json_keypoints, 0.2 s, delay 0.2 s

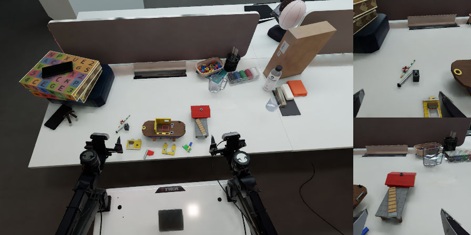R 234 -266 163, 97 14 -22, 12 -99 -7, 88. L 269 261 155, 93 -14 -33, -16 -99 -3, 88. Camera -124 -36 981, 50 -3 -87, -7 -100 -1
{"right": {"points": [118.5, -282.1, 189.3, 227.9, -212.5, 167.0, 241.1, -319.2, 159.3]}, "left": {"points": [156.7, 278.5, 193.7, 260.3, 208.3, 153.2, 277.5, 314.6, 156.1]}}

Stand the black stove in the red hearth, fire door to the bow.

{"right": {"points": [131.7, -212.7, 202.3, 185.7, -117.2, 129.7, 240.6, -209.9, 128.5]}, "left": {"points": [222.0, 240.7, 217.0, 290.1, 162.3, 136.3, 323.5, 264.8, 136.9]}}
